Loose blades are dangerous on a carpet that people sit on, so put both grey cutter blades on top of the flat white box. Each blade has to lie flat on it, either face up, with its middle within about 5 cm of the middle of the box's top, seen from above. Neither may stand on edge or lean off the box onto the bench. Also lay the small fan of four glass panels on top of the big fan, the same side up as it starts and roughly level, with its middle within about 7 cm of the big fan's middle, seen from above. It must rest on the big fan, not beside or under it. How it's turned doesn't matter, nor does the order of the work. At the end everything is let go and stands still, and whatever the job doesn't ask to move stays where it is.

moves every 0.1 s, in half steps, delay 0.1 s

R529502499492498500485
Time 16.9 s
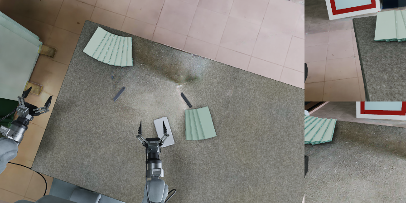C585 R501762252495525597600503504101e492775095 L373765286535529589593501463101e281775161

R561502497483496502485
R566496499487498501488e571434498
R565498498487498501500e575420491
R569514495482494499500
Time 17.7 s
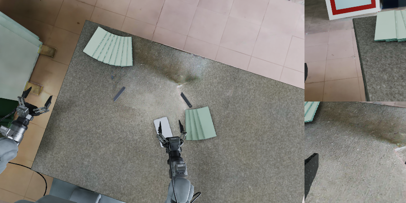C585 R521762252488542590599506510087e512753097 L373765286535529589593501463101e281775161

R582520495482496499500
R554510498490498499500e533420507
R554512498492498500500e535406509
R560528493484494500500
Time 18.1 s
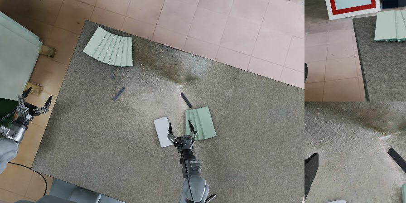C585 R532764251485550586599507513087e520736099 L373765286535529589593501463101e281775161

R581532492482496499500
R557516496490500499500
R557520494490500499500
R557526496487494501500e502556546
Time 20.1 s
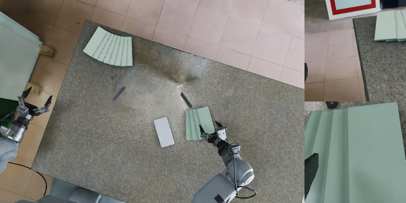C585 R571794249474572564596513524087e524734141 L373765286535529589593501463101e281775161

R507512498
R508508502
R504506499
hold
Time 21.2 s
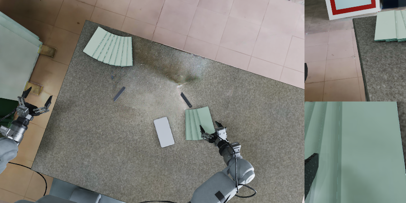C585 R571797249472572563596514526087e523734146 L373765286535529589593501463101e281775161

R500512500500498500500
R498510499
R500510500
R500510500
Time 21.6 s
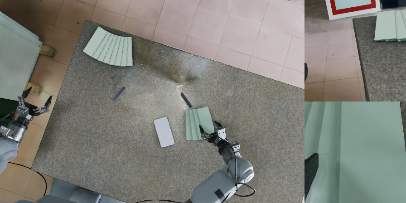C585 R571799249472572563595514527087e522735148 L373765286535529589593501463101e281775161

R500512500
R499512502
R500512500
R500510500
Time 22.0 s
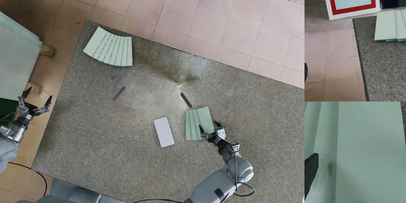C585 R571802249471572563595514527087e521735149 L373765286535529589593501463101e281775161

R500512500
R500514500
R500514500
R500514500
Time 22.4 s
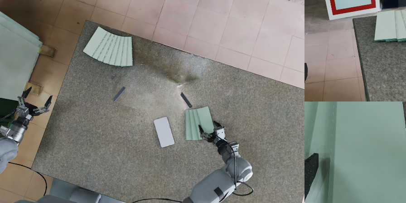C585 R571804249471572563595514527087e521735150 L373765286535529589593501463101e281775161

R500512500
R498516499
R500500500
R500500500500500500500
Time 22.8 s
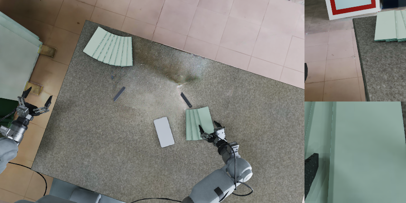C585 R572804249471572564595514527087e521736151 L373765286535529589593501463101e281775161

hold
hold
hold
hold
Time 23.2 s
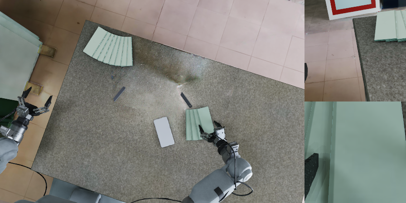C585 R572804249471572564595514527087e521736151 L373765286535529589593501463101e281775161

R500500500500500500462
R500498500500500500462
R501500498498500499470
R501504498498500499486
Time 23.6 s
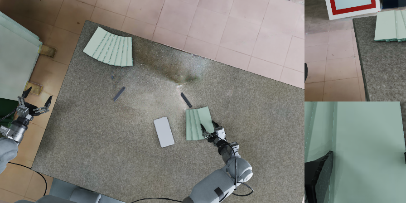C585 R572803249471571564595514527064e521735151 L373765286535529589593501463101e281775161

R501504498498500499486
R501504498498500499486
R501504498
R501504498
R501504498
R501504498
R498480499
R498456501
R479444517
R462444535
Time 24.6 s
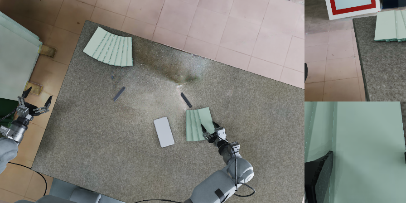C585 R572800248472573563596515525064e522735148 L373765286535529589593501463101e281775161

R439460550506498502490
R434470553504500501490
R433478549502500501490
R454480533
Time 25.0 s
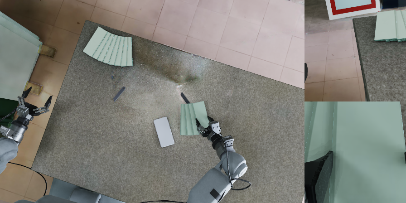C585 R562795257473573563596514524064e523736142 L373765286535529589593501463101e281775161

R456484534504500501490
R452488541
R432484553504500501490
R451486537e501498496
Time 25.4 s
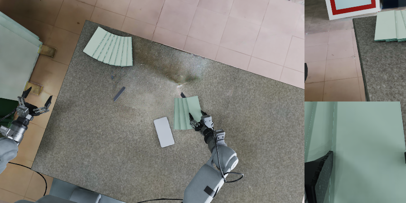C585 R552794265475573564597514522064e522738141 L373765286535529589593501463101e281775161

R454486533e502496499
R455488538502502501490
R435484551503502503490
R447486536
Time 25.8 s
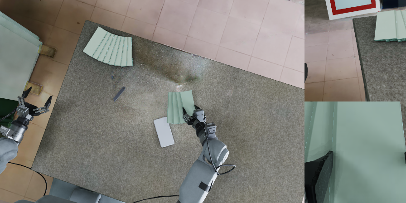C585 R543794272476573564597514520064e522740142 L373765286535529589593501463101e281775161

R454486533
R452486541502504501490
R430486554e498494516
R448486534
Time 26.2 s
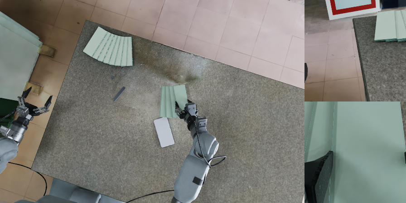C585 R536794278477573565597514519064e521741144 L373765286535529589593501463101e281775161

R459488531502500501490
R454488542
R433488551502500501490
R454488533
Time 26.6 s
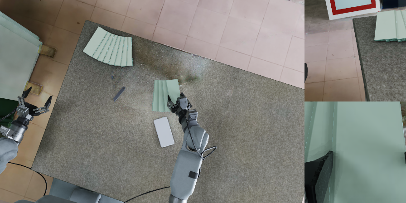C585 R527794285478572565597514517064e521738147 L373765286535529589593501463101e281775161

R456486532
R452486539502504501490
R433486551
R450486532
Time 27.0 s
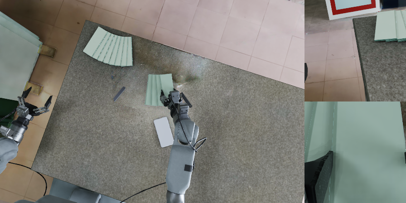C585 R516794294480572566598514515064e520735153 L373765286535529589593501463101e281775161

R456488532502500501490
R454488542502504501490
R431486552
R450486534
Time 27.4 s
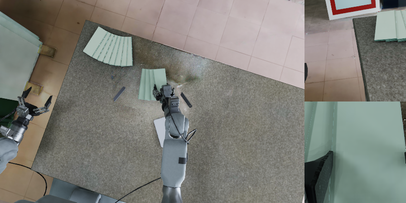C585 R509794300481573566598513514064e519734158 L373765286535529589593501463101e281775161

R462486534503502503490
R458488541e487486534
R431486550501502502490e482482547
R456484534
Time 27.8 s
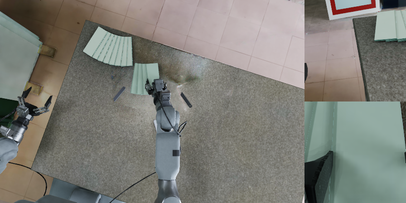C585 R499794307481572566598514513064e516733164 L373765286535529589593501463101e281775161

R460486533
R456490540502504501490
R432486553e473484549
R452484535e485472533
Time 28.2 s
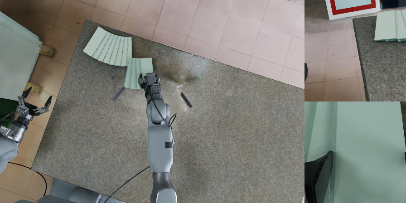C585 R488794315482572567598514511064e511732173 L373765286535529589593501463101e281775161

R469486533502502501490
R462488542
R433486551503502503490
R454484533e479478534
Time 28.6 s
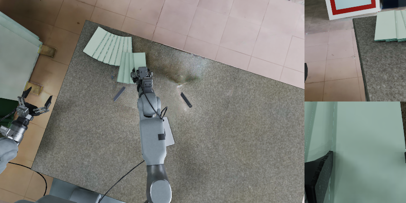C585 R481794321484573567599513510064e507730179 L373765286535529589593501463101e281775161

R464486534e479472534
R464488542501504498490
R437486552
R454486535
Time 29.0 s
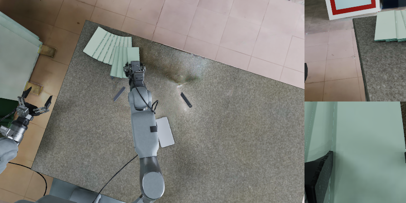C585 R470794329485572567599513508064e500728188 L373765286535529589593501463101e281775161

R466488535503504503490
R467490541501506502490e461480537
R441490542e451476543
R457486536502502501490
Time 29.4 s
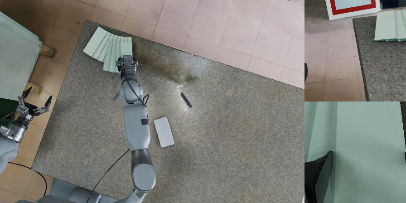C585 R461794336485572567599514507064e492727194 L373765286535529589593501463101e281775161

R480492530
R481496524
R476498521
R481498518e479486515
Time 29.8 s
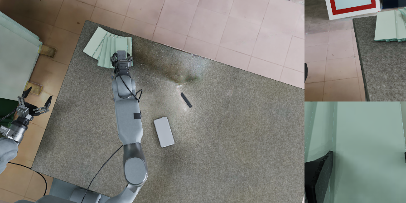C585 R458794340487572568599513505064e486726199 L373765286535529589593501463101e281775161

R486496515e482482514
R490492514
R490490514
R491490510
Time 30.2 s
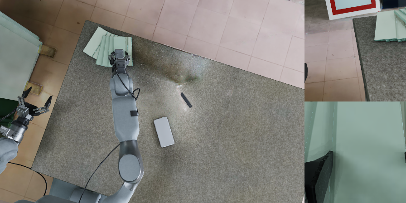C585 R455796342487572568599513505064e482724201 L373765286535529589593501463101e281775161

R494496509501502502490
R496502507
R493500504e497490503
R493496502e501488502
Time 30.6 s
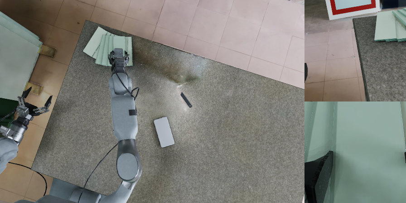C585 R454797343487572568599514504064e480724202 L373765286535529589593501463101e281775161

R497492503
R495492503
R495492503
R495492503
R495490503
R495490503
R495492503
R495492503
R495492503
R495492503
R495492503
R495492503
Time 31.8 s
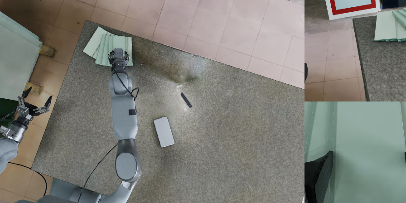C585 R454797343487572568599514504064e480724203 L373765286535529589593501463101e281775161

R497492503
R498494501
R498496501
R498496501
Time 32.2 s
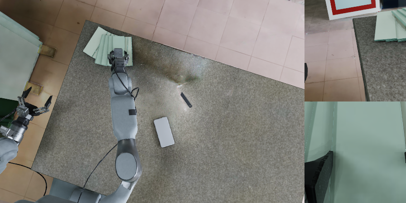C585 R454797343487572568599514504064e480723203 L373765286535529589593501463101e281775161

R499496502
R499496502
R499496502
R499496502
R501496502
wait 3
R498502499
R498508499
R498512499
R499516498
R501516498
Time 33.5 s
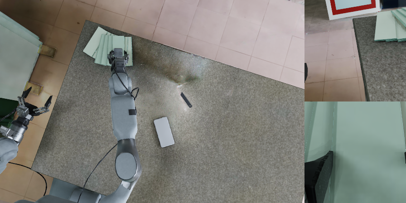C585 R454797343486572569599514504064e480724203 L373765286535529589593501463101e281775161

R502516499
R501518498
R501522496
R500524494e497496503
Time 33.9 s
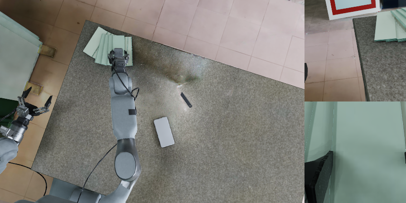C585 R454798344486571569599515504064e479724203 L373765286535529589593501463101e281775161

R500500500500500500490
R500500500500500500490
hold
R501506498
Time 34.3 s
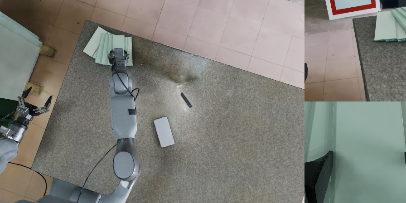C585 R454798344486571569599515504064e479723203 L373765286535529589593501463101e281775161

R501504498
R501504498
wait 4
R500500500500500500523
R500500500500500500523
R500498500500500500519
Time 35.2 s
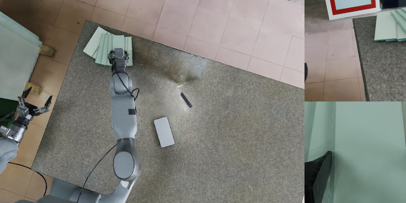C585 R454798344486571569599516504072e479723203 L373765286535529589593501463101e281775161

R501496498500500500506
R501482498
R501470498
R499468487499504498500
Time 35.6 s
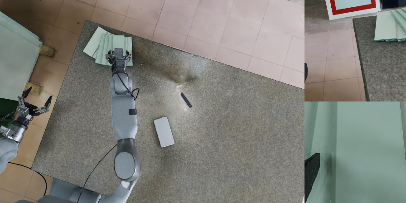C585 R454796344486570570599516504085e480722203 L373765286535529589593501463101e281775161

R498474475497506497500
R492480450492512498500e543470478
R493482432488518497500e546468475
R488488443491512496500
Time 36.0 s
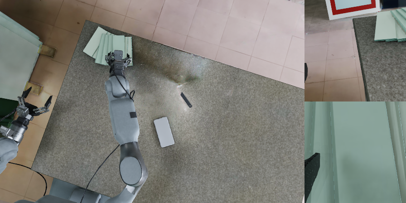C585 R457791335496574567599514491085e487718199 L373765286535529589593501463101e281775161

R482494442493512496500
R491496431491518496500
R490496435490514497500
R488496437490514499500
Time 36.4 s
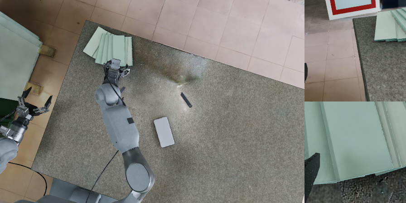C585 R456790325504578563597511480085e493716195 L373765286535529589593501463101e281775161

R495498431490520497500
R493498438490516497500
R488500437490516499500
R499498432490520499500
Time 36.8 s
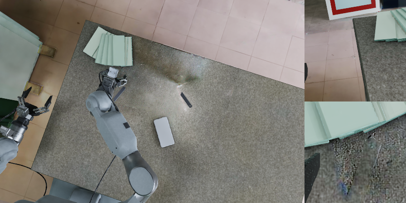C585 R456790310514583555593507464085e496715193 L373765286535529589593501463101e281775161

R495500439492516500500
R495506441492516500500
R496514435490520499500
R496514443490516499500
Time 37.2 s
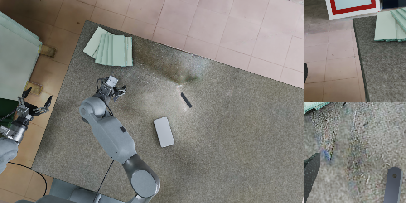C585 R456791299521585548588505452085e498715192 L373765286535529589593501463101e281775161

R495522455492512500500
R499524465494512500500
R498528467494512500500
R499518479494506500500
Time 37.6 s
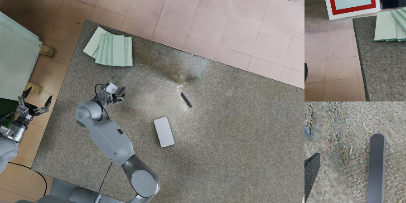C585 R456795290525588541582503443085e498716192 L373765286535529589593501463101e281775161

R497518487496504501500
R500520492496506499500e492492508
R500522494496506499500e489492510
R503516497496504499500
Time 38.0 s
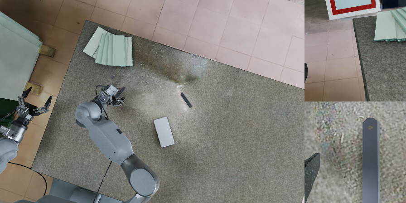C585 R455799287526589536580501439085e497716192 L373765286535529589593501463101e281775161

R505514497498504499500
R503516495498504499500
R500520494496504499500
R501514496
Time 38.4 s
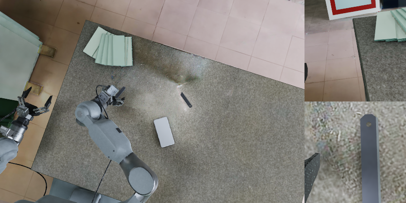C585 R456801287527590535578501437085e496717193 L373765286535529589593501463101e281775161

R501508496
R503504497
R503504497
R503504497
R503504497
hold
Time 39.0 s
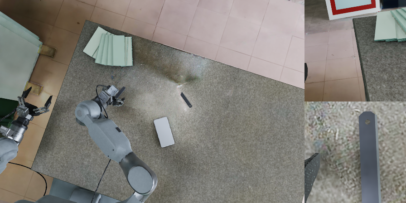C585 R456802287527590534577500437085e495717194 L373765286535529589593501463101e281775161

hold
hold
hold
R498504499500500500460
R499510498500498500460
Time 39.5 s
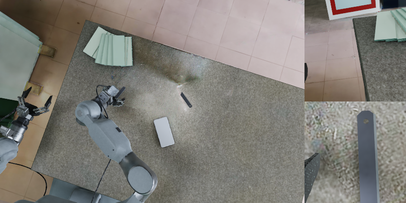C585 R456802287528590534577500437081e495717194 L373765286535529589593501463101e281775161

R497512497500496500460
R497512495500496500479
R499510498500496500491
R500510500
